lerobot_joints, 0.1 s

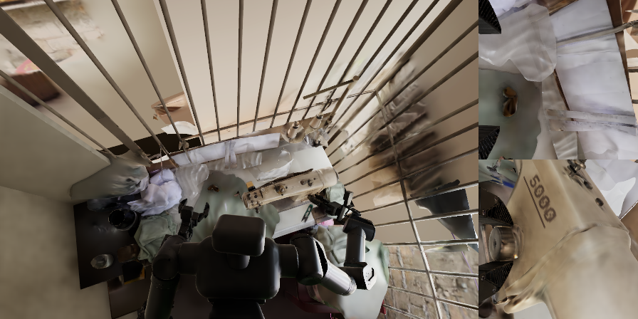R joints 24 -45 -19 -80 -45 31 57, 320 -441 117, 57 62 -54, 27 -76 -59, 45. L joints 57 12 3 -142 7 26 -1, 272 228 179, 81 -12 -57, -15 -99 -1, 105. Camera 42 9 1454, 35 -1 -94, 2 -100 1
{"right_j1.pos": 24.3, "right_j2.pos": -44.7, "right_j3.pos": -19.3, "right_j4.pos": -80.1, "right_j5.pos": -44.8, "right_j6.pos": 31.5, "right_j7.pos": 57.1, "right_grip.pos": 42, "left_j1.pos": 56.7, "left_j2.pos": 12.3, "left_j3.pos": 3.5, "left_j4.pos": -142.4, "left_j5.pos": 7.2, "left_j6.pos": 25.6, "left_j7.pos": -0.9, "left_grip.pos": 100}

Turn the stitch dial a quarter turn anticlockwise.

{"right_j1.pos": 32.0, "right_j2.pos": -42.0, "right_j3.pos": -23.4, "right_j4.pos": -90.7, "right_j5.pos": -41.3, "right_j6.pos": 27.4, "right_j7.pos": 48.3, "right_grip.pos": 40, "left_j1.pos": 56.7, "left_j2.pos": 12.3, "left_j3.pos": 3.5, "left_j4.pos": -142.4, "left_j5.pos": 7.2, "left_j6.pos": 25.6, "left_j7.pos": -0.9, "left_grip.pos": 100}
